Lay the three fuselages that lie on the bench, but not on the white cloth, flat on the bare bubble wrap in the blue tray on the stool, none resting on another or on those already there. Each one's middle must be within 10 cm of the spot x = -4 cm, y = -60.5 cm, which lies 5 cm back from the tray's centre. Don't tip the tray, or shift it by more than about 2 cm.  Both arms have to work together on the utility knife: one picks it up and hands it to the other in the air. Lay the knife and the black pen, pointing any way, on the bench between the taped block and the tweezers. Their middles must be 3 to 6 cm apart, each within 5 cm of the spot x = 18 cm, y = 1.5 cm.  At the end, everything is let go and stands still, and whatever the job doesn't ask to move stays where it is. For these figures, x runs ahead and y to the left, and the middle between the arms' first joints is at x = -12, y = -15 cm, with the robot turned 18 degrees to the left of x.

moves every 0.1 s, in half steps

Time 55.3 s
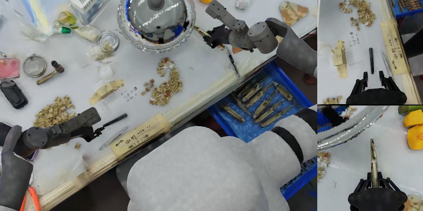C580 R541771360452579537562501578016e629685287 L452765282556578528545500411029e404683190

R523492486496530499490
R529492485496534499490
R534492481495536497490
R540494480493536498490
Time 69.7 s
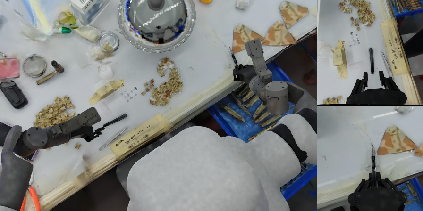C580 R568773332480578559594500533010e636680250 L452765282556578528545500411029e404683190

R503498495
hold
hold
R487496497500496500491 L499490506504500499500
R474490496500492500491 L499480513506498499500
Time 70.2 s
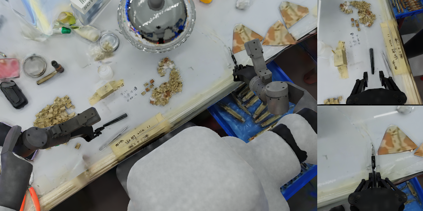C580 R567772332479579558594500535010e636679250 L452764283556577529545501411029e404683189

R452486497502482500491 L496470526510494498500
R435484497504476501491 L495466536515492494500
R426488493506474501491 L494472532517490496500
R424494492504472501491 L493484522516488498500
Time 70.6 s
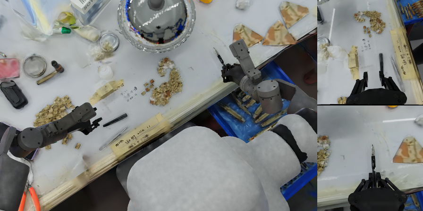C580 R556770331471577557588498547010e636680256 L450758289556573539550508414029e404682188

R436496493502478501491 L497490513512492497500
R438500493504476501491e493522529 L495494497510494498500
R432504490504470501491 L490496486512492499500
R445504493502478501491 L492500483508494498500
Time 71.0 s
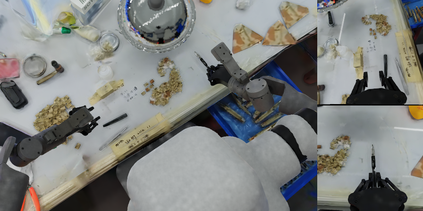C580 R541770329459575552577497564010e635685264 L449757289554568550556516418029e404680182

R444502491502476501491 L494500483504496499500
R433504486502470501491 L494498485504498499500
R451502492502478501491 L497500488
R448500490504476501491 L499502496
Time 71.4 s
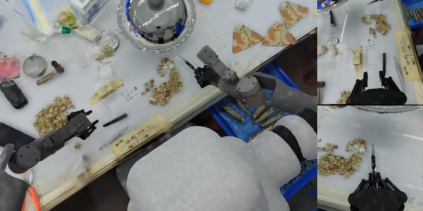C580 R530770327450574545564496577010e632688271 L448756287554566552557517419029e405678179

R436500485504468501491
R454498491502478501491
R456498490504478499491
R439502480504468499491
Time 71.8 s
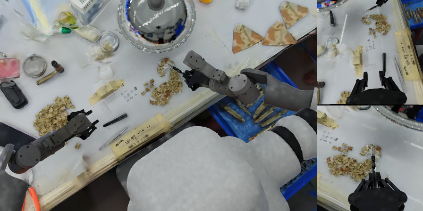C580 R519770323442573536548494588010e629691277 L448756287554566552557517419029e405678179

R456500490502480501491
R458498490502480501491
R443502477502468500491
R430498476502464500491
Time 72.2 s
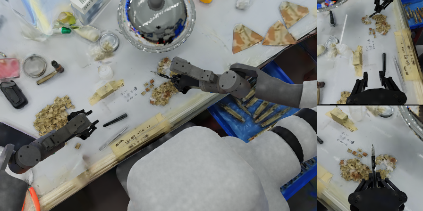C580 R509771319436573525529493596010e625696283 L448756287554566552557517419029e405678179

R431498478504464501491
R430496476504464501491
R432496474504464499491e454538532
R456494488502480500491e469526518
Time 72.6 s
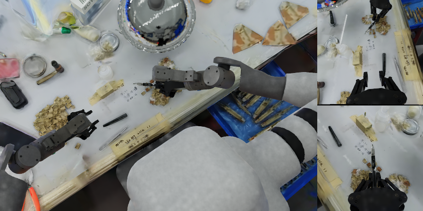C580 R496770314432572510505491599010e617702290 L448756287554566552557517419029e405678179

R455494486502480500491
R444496473504468499491
R457494484502478501491
R457492486504480499491
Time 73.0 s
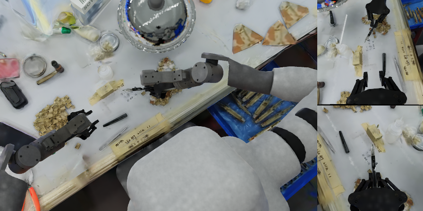C580 R487769311432573500488489599010e610705295 L448756287554566552557517419029e405678179

R446494472505470497491
R456490480502478500491
R459490483504478499491
R448492472505470497491
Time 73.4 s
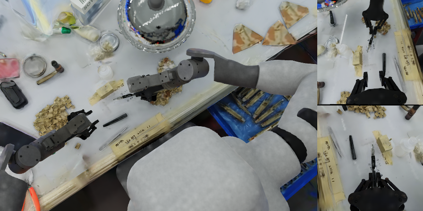C580 R478768305434574489469487594010e601708301 L448756287554566552557517419029e405678179

R458490480504480499491
R466492486504482499491
R467496481505478495491
R460490481505480497491
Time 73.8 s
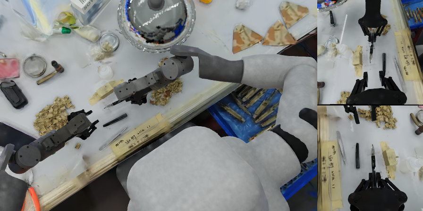C580 R470766301438576481456485588010e591709306 L448756287554566552557517419029e405678179

R477494489504488499491e471508507
R484496492502490500491e478506503
R483496490502490500491
R481496490504490499491
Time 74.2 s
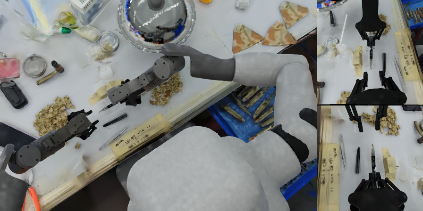C580 R466765299440577479449483584010e586709308 L448756287554566552557517419029e405678179

R485498489502492500491
R490498492502494500491
R495500495
R495500495500496498491
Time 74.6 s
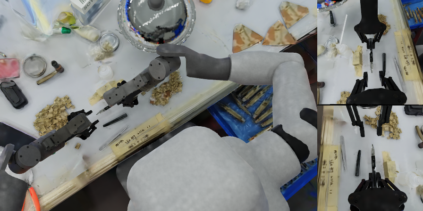C580 R464764298440577477446482583010e584709309 L448756287554566552557517419029e405678179

R492500494500494498491
R490498494502494500491
R492500494502494500491
R497502497
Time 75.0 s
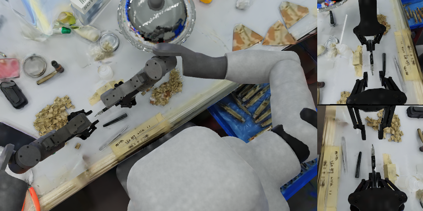C580 R462764297442577476443483581010e581709310 L448756287554566552557517419029e405678179

hold
hold
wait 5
L507506504
L513512511502498500500
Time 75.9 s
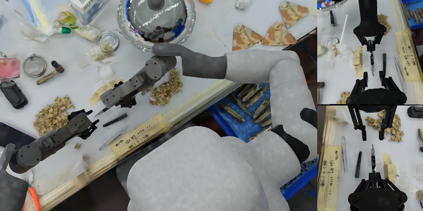C580 R462764297442578475443483580010e581709310 L448757287554566552557517420029e405679179

L521520518
L522522515
L520518514
L510510508
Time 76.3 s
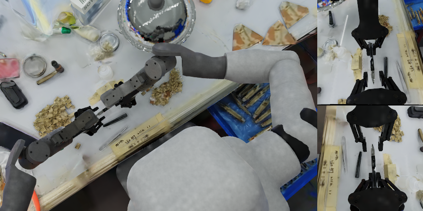C580 R462764297442578475443483580010e581709310 L452761290554566553558518420029e405682183

L508510508
L508512508
L510510508
L510510508
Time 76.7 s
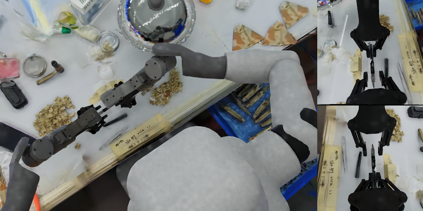C580 R462764297442578475443483580010e581709310 L454762292554566553558518420029e405684185

L508508506
L507508504
L506508507
L505506505
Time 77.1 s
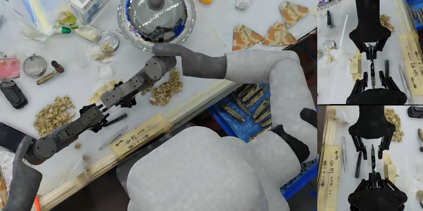C580 R462764297442578475443483580010e581709310 L455764293554566553558518420029e405686186

L502504501500500500470
L500502500500500500470
L500500502500502500483
L500500500500502500492
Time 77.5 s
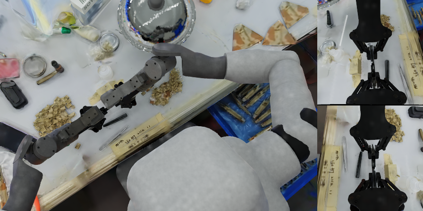C580 R462764297442578475442483580010e581709310 L455764293554565553558517420009e405686186

L500500500500500502492
L500500502500500502492
hold
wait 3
R500498500500500500521
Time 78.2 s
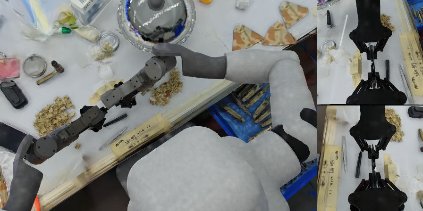C580 R462764297442578475443483580011e581709310 L455764293553566553557518420009e405686186

R500498500500500500521
R500500500500500500516
hold
hold
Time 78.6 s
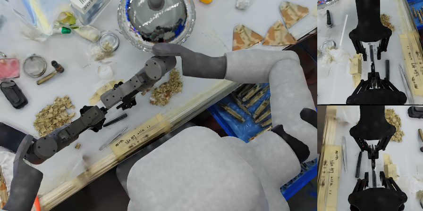C580 R462764297442578475443483580029e581709310 L455764293553566553557518420009e405686187

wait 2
R507492502
R516482506
R532474513499500502507 L505500513498502499492
R544472518497500503507 L510498524493504498492
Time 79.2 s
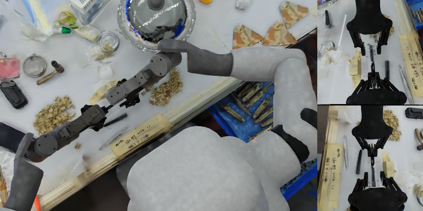C580 R466760299441577475443483580033e586707311 L456765295555567551556516419009e405687189

R559478521497498505507 L512502538491508496492
R565480523496498507500 L512504549490512492492
R549490517 L507504537492508494492
R543494514497500503500 L492520508492508494492
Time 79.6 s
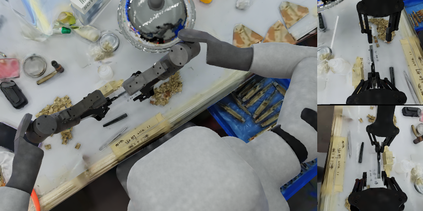C580 R477756303438573472443482580037e597702310 L459766301562567542550508414009e406691199

R546492511495498505500 L484540483487512491492
R534500512 L485532487493508496492
R520502505498500500507 L483526490498504499492
R515498501499498502507 L484526483498504499492
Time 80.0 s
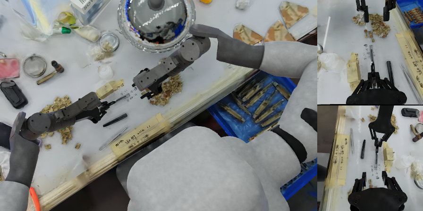C580 R482755305436571471443482580042e603699309 L456772298566566535545502411009e407693202

R515500502 L483530480
R510500500e506504492 L493518487498502500492
R504500499 L493516489
L492516492
